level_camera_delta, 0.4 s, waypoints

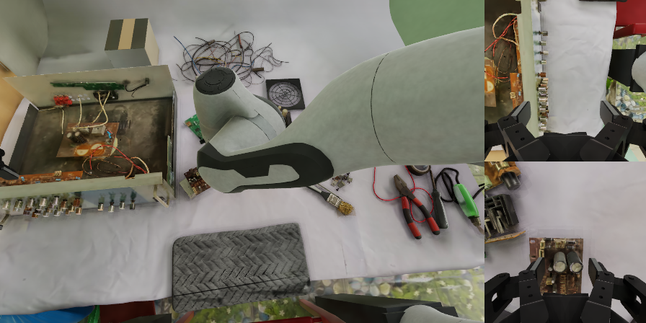R -46 652 306, 0 100 0, 52 0 -85, 53. L -410 424 129, -1 100 -4, 11 -4 -99, 85. Camera 723, 0 90 43, 100 0 0

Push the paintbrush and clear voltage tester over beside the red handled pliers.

R540466497500523500509
